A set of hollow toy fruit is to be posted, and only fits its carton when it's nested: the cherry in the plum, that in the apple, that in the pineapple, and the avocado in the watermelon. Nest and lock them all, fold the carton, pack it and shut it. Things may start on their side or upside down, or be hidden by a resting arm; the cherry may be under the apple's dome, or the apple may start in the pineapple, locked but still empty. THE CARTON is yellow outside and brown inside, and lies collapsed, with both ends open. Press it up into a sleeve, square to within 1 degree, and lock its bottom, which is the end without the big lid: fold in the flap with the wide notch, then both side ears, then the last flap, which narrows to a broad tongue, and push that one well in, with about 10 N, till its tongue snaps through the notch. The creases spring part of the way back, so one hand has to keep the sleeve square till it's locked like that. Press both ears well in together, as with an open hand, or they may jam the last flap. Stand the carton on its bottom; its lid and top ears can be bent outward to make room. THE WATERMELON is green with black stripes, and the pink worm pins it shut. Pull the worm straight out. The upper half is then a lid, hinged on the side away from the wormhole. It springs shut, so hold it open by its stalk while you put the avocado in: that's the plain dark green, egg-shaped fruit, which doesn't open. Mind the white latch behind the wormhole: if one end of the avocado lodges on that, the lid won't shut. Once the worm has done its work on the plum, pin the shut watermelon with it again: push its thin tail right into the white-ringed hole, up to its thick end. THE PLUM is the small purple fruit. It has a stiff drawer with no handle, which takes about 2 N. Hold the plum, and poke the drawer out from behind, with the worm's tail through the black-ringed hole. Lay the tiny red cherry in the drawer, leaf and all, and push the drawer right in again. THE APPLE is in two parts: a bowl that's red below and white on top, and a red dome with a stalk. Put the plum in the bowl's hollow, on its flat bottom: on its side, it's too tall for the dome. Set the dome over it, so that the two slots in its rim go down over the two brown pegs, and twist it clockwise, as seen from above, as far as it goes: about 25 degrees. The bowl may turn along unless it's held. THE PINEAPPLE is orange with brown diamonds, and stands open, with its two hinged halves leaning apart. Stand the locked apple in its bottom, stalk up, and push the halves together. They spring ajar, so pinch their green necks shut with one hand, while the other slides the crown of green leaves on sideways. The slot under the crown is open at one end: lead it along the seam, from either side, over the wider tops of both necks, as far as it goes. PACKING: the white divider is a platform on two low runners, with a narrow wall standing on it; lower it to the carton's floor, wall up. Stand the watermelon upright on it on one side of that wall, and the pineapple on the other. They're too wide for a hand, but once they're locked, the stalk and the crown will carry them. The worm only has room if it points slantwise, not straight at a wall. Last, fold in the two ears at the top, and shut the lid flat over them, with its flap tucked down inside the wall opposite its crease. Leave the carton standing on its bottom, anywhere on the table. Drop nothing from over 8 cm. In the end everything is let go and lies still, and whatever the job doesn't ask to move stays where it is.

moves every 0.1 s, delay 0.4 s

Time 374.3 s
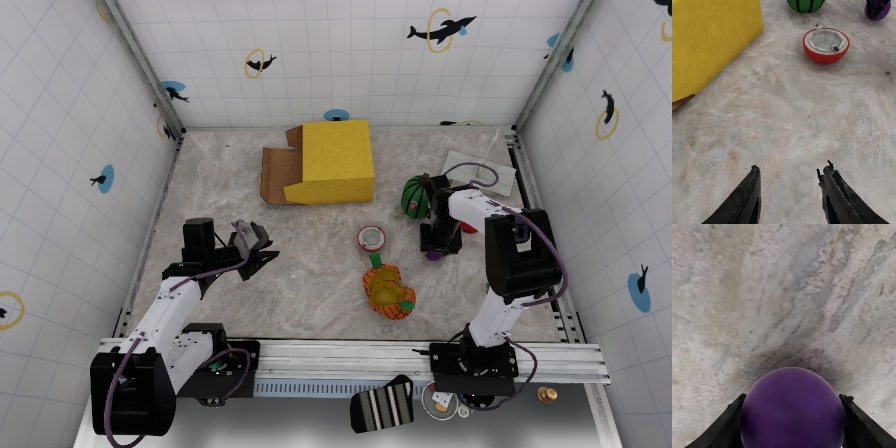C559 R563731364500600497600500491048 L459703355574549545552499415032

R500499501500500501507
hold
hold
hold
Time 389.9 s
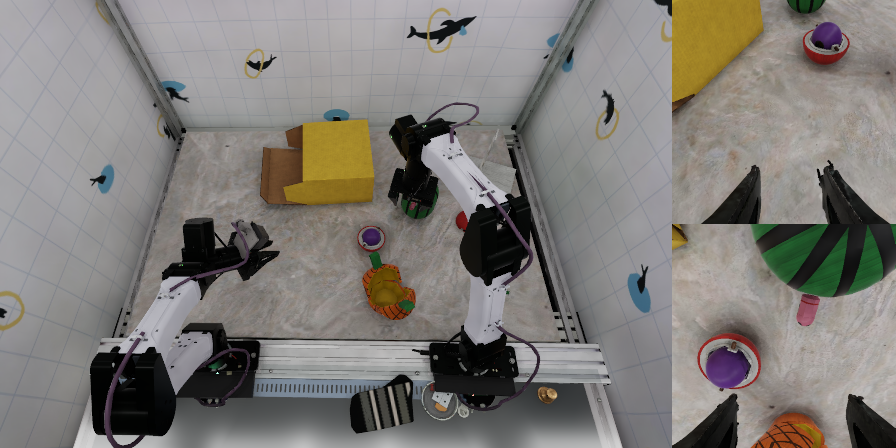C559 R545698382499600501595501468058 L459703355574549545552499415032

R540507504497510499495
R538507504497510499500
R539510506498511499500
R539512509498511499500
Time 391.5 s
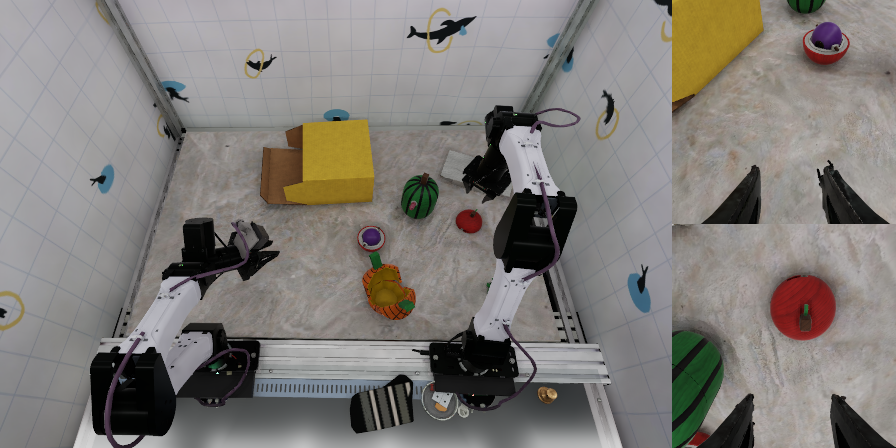C559 R588701390499600502574502432041 L459703355574549545552499415032

R507530503496502500500
R505527503496502500500
R503526503496501500500
R501524502496501500500
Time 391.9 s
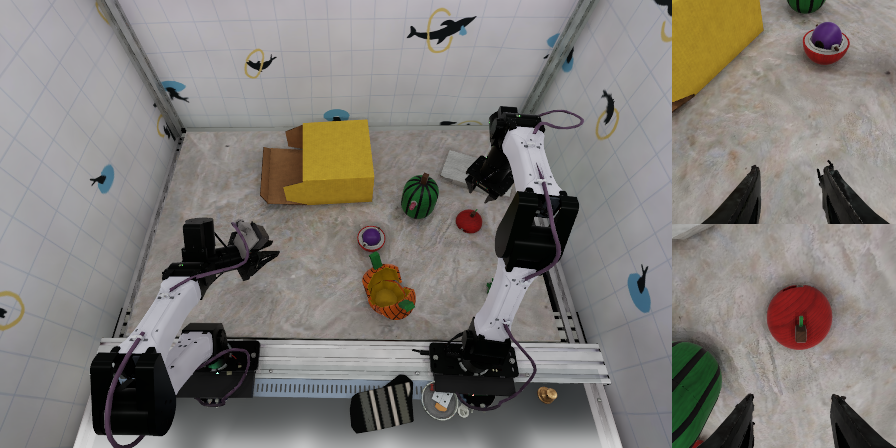C559 R591702391499600503572502431041 L459703355574549545552499415032

R501523502496501500500
R501523502496500500500
R501523502496500500500
R501520501496501500500
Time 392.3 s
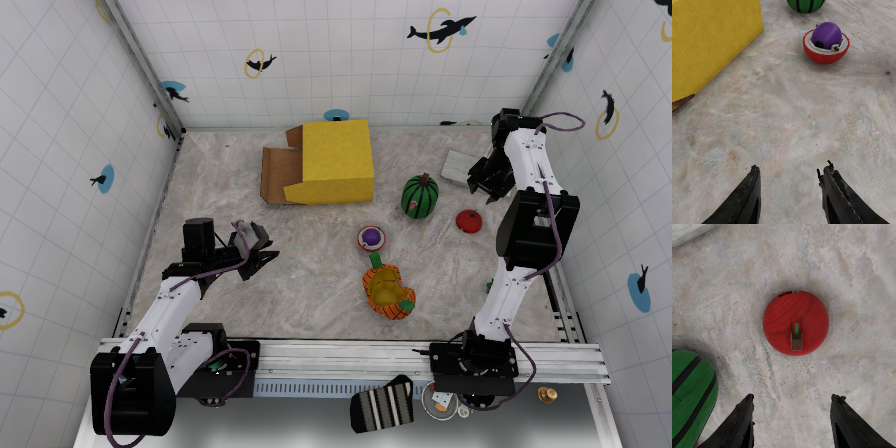C559 R592704391499600503571502430041 L459703355574549545552499415032

R501512501
R501503501
hold
hold
hold
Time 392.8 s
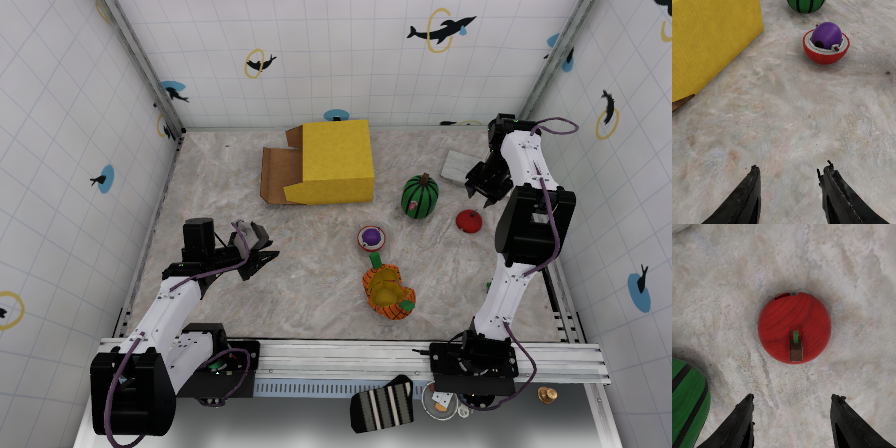C559 R592709391499600499571500430041 L459703355574549545552499415032

hold
R502504500501498499500 L514506504501501498513
R503509501501497499500 L527512507502502496513
R504512502503495499500 L537518511502502494507
R504507504504495499500 L525512513503498495500
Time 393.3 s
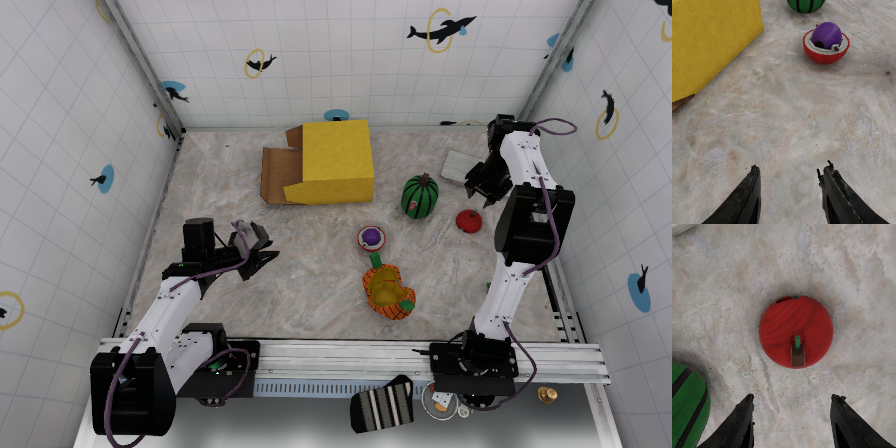C559 R592710392499600499571500430041 L459703355574549545552499415032

R504505505504496500500 L524506520506496495514
R503502506504497500500 L528502523509496494514
R502503505503498500500 L536509522508498493508
R501502503502498500500 L525505518508497494500
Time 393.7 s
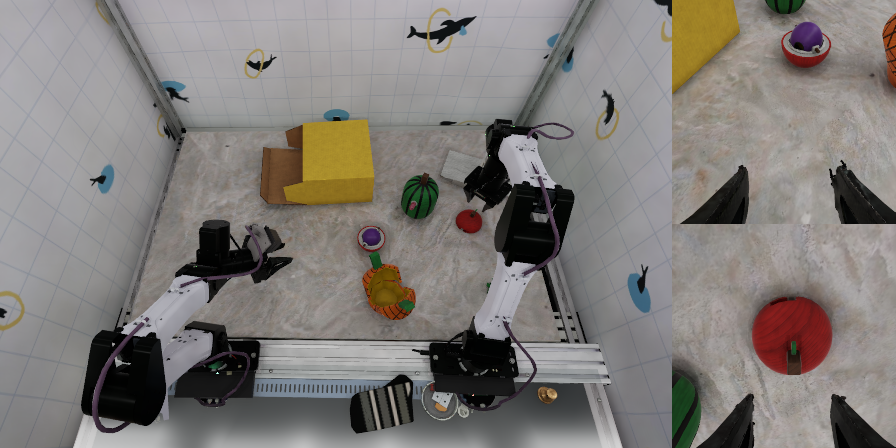C559 R593714391499600498572499431041 L468709354579548538546495412044

R500503503502498500500 L525500521510496493514
R500505503502498500500 L530497522511496492513
R500508502 L538505521510498492507
R500506502 L528498519509497493500
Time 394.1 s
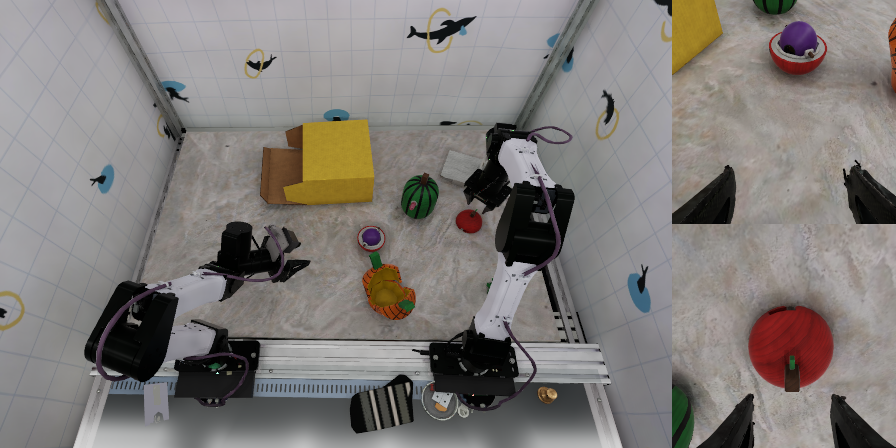C559 R593716392499600499573500431041 L478716357581546536544493411058

R500506503 L529490525512496491513
R500507503 L535486529514497489513
R501508503 L541495528512498489507
R500512500500498500500 L543500524510499489509
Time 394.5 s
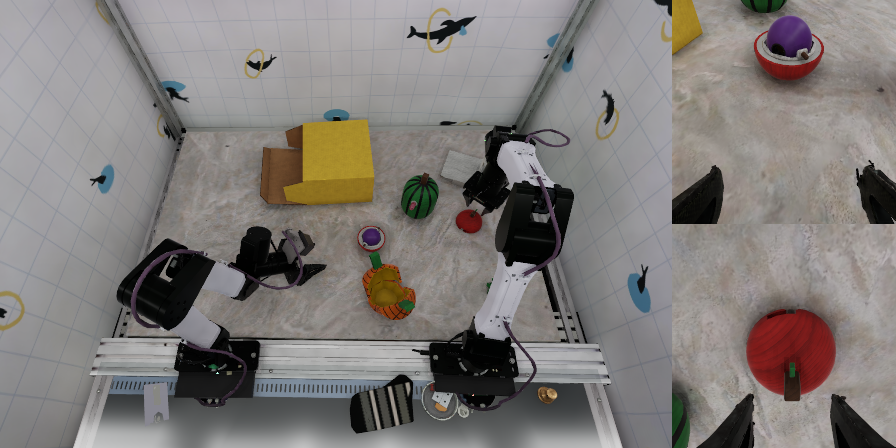C559 R593719391500600500573500431041 L487723358583544535542492410070

R500514498499498500500 L542497525511498488509
R500511498 L529491521510497490505
R500507500 L515487516508496492500
R500504502 L505484511506495494500
